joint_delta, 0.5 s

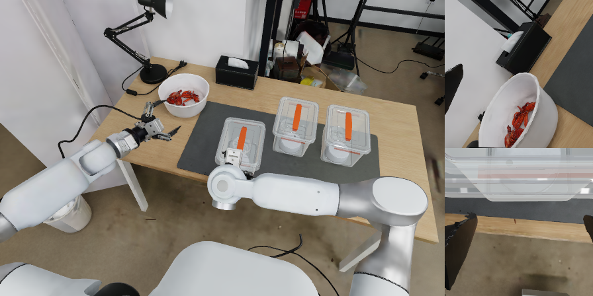R joints -148 -78 114 104 146 2 83, 499 92 117, 56 5 -82, 7 -100 -1, 80. L joints -67 -2 111 -105 -37 -9 2, 605 340 247, 90 -40 -18, -39 -54 -74, 100. Camera 37 7 924, 56 16 -81, 26 -97 -1

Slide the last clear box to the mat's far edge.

R536488458422527465431500 L500500500500500500500501
